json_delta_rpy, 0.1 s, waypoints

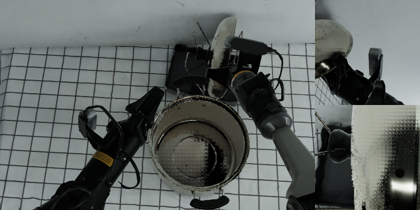R 483 -192 147, 59 1 -81, -17 -98 -14, 3. L 336 -4 327, 83 -55 -6, -3 -16 99, 68. Camera 15 -9 1085, 38 0 -92, -1 -100 0

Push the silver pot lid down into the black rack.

{"right": {"position": {"x": -5.2, "y": -5.1, "z": -1.7}, "rotation": {"roll": -0.3, "pitch": 0.7, "yaw": -0.5}, "grip": 0.00}, "left": {"position": {"x": 0.8, "y": 0.5, "z": -0.3}, "rotation": {"roll": 0.1, "pitch": 0.5, "yaw": 0.0}, "grip": 0.69}}
